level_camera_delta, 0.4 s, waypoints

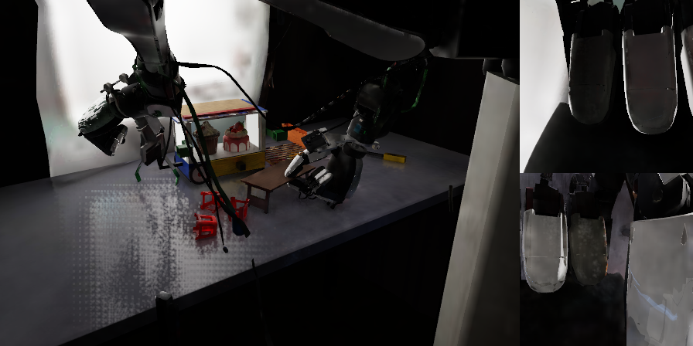R 63 357 827, -90 20 39, -19 -98 6, 4, tips 41 85 64, 42 55 69, 27 74 5, 41 73 -7, 56 69 -19. L -255 282 846, 24 37 90, -97 -1 26, 64, tips 31 -118 76, 36 -29 80, 19 -74 13, 33 -75 -3, 47 -74 -14. Camera 412, 0 38 92, 100 0 0

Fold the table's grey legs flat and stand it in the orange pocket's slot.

R505459505493505500496 L500500500499499499505t500501500i500498500
